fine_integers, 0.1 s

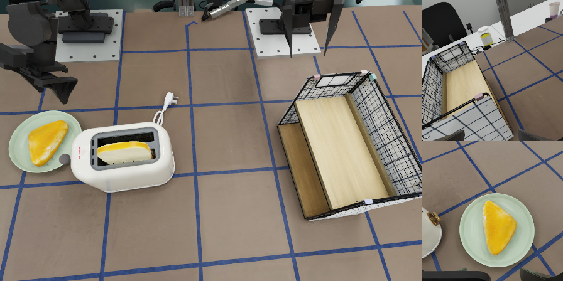R 376 -360 139, 59 -34 -73, -50 -87 0, 74. L 342 291 252, 93 -13 -35, -25 -91 -32, 74. Camera 778 -5 702, -41 8 -91, 6 100 6
37635,-36036,13887,26670,-7136,10458,7400,34200,29099,25192,-24135,5990,-17189,7397

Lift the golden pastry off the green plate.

37914,-36369,9957,25962,-8670,9485,7400,33554,28225,23021,-23270,7407,-16748,7397
